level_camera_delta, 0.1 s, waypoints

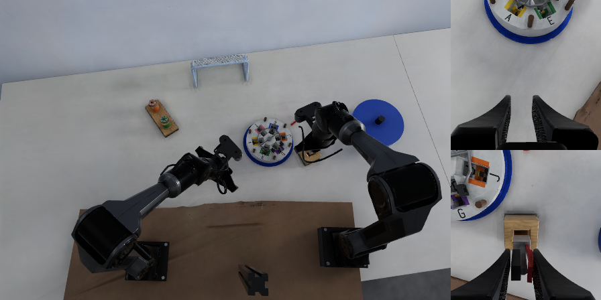R 268 891 321, 4 100 2, 91 -5 42, 21. L -13 909 254, 30 92 26, 65 0 -76, 24. Camera 991, -1 95 33, 100 1 0

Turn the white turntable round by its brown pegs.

R500506499499500500489 L500500500499500501500
